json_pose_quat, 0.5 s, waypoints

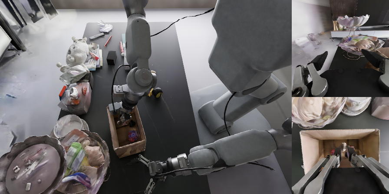R 492 -54 150, 34 -2 -94, -9 -100 -1, 19. L 535 208 180, 95 -15 -26, -14 -99 3, 100. Camera 502 323 894, -20 -52 -83, -94 35 0
{"right": {"position": [0.492, -0.054, 0.150], "rotation": [0.003, 0.984, -0.044, 0.170], "gripper": 0.019}, "left": {"position": [0.535, 0.208, 0.180], "rotation": [0.055, 0.792, -0.048, 0.606], "gripper": 0.100}}

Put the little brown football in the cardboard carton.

{"right": {"position": [0.494, -0.056, 0.080], "rotation": [0.007, 0.984, -0.044, 0.174], "gripper": 0.001}}
